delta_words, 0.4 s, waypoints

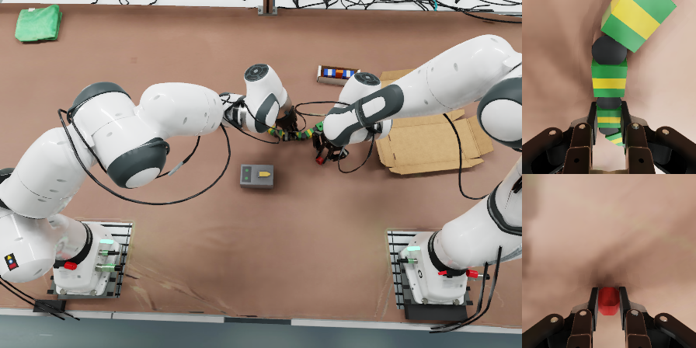R 203 1073 456, -20 95 -23, 75 0 -66, 25. L 114 1071 546, 37 93 -5, 13 0 99, 25. Camera 1094, -1 94 35, 100 1 0

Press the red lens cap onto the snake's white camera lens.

R right 6 up 15 away 15 tipaway 0 close 24 L right 0 tipright 1 close 25
